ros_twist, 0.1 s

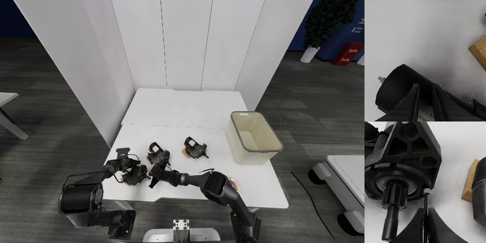R 260 207 59, 34 71 -61, 91 -40 5, 3. L 300 350 95, 49 8 -87, 15 -99 0, 13. Camera -99 9 913, 69 3 -72, 5 -100 2

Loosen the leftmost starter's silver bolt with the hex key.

right_twist: {linear: {x: 0.009, y: -0.004, z: 0.006}, angular: {x: -0.35, y: -0.65, z: 0.52}}
right_gripper: {position: 0.000}
left_twist: {linear: {x: 0.000, y: 0.000, z: 0.000}, angular: {x: 0.03, y: 0.00, z: -0.03}}
left_gripper: {position: 0.012}
